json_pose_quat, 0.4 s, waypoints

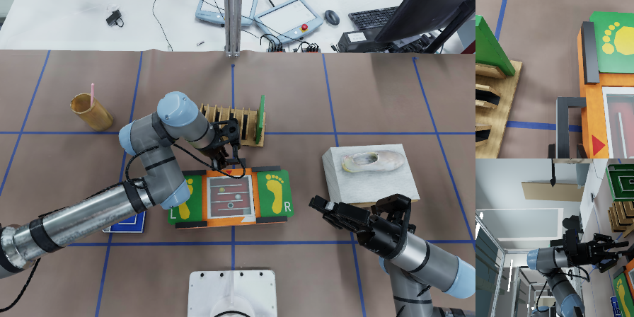R 280 -193 293, 50 86 1, -1 1 -100, 22. L 464 19 84, -3 -32 -95, -100 -5 5, 27. Camera 191 -3 820, 35 -2 -94, -2 -100 2
{"right": {"position": [0.280, -0.193, 0.293], "rotation": [0.686, -0.679, 0.189, -0.178], "gripper": 0.022}, "left": {"position": [0.464, 0.019, 0.084], "rotation": [0.129, 0.719, -0.676, 0.100], "gripper": 0.027}}

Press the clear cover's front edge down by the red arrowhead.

{"right": {"rotation": [0.681, -0.684, 0.192, -0.176]}, "left": {"position": [0.466, 0.045, 0.156], "rotation": [0.131, 0.718, -0.676, 0.101]}}
